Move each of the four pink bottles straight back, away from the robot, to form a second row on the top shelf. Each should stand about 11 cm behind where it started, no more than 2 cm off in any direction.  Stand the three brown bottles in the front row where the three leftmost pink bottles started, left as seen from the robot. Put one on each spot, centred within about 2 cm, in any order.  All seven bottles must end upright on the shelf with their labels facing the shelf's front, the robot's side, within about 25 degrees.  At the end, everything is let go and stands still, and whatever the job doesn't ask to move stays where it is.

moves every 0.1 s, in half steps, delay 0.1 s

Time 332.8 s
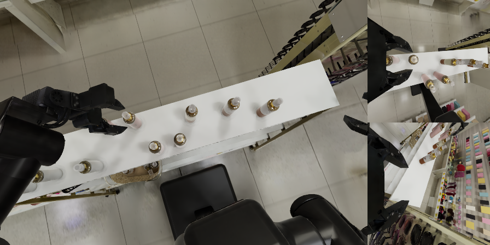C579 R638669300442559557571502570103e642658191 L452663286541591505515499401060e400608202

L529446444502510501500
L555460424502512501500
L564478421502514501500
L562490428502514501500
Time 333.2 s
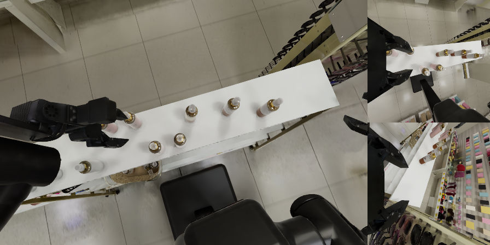C579 R638669300442559557571502570103e642658191 L459654273541591503508499400060e399606196

L546498447500508500500
L533500466502504501500
L515500484
L504498495
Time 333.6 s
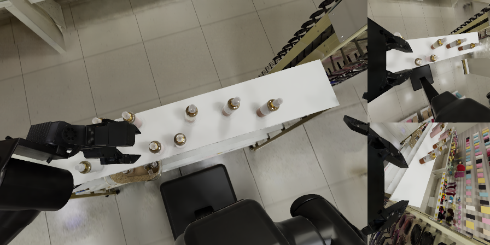C579 R638669300442559557571502570103e642658191 L468654264541591501503500400060e399605193

hold
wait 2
L508514500
L519530499
L533560495
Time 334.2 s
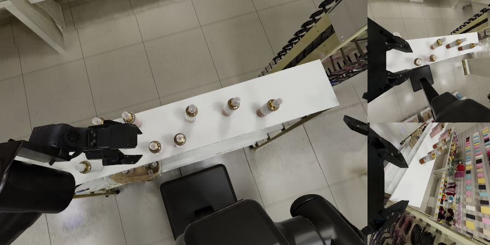C579 R638669300442559557571502570103e642658191 L469655264541591503504501400060e399606193

L543582496
L542586491496504501500
L538578490496504501500
L529558492
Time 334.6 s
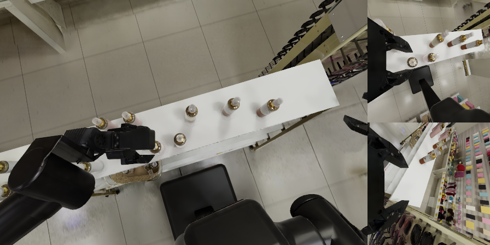C579 R638669300442559557571502570103e642658191 L476669264541591503504502400060e399608198

L521542491
L512522495498502501460
L506510493498502501460
L503502497498500499460
